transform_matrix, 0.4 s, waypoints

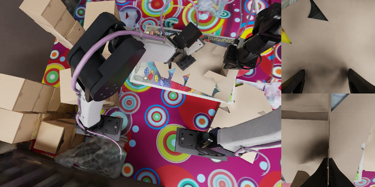R 331 -299 250, -3 -1 -100, -26 -97 1, 2. L 374 -126 211, 37 -42 -83, -75 -66 1, 63. Camera 62 2 756, 19 10 -98, 16 -98 -8
right matrix: 0.965 -0.262 -0.027 0.331 -0.262 -0.965 -0.005 -0.299 -0.024 0.012 -1.000 0.250; gripper: 0.002
left matrix: 0.553 -0.748 0.366 0.374 -0.616 -0.663 -0.425 -0.126 0.561 0.009 -0.828 0.211; gripper: 0.063

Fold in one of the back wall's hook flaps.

right matrix: 0.989 -0.031 -0.143 0.325 -0.033 -0.999 -0.007 -0.212 -0.142 0.012 -0.990 0.263; gripper: 0.000
left matrix: 0.628 -0.694 0.351 0.373 -0.596 -0.720 -0.357 -0.106 0.500 0.015 -0.866 0.255
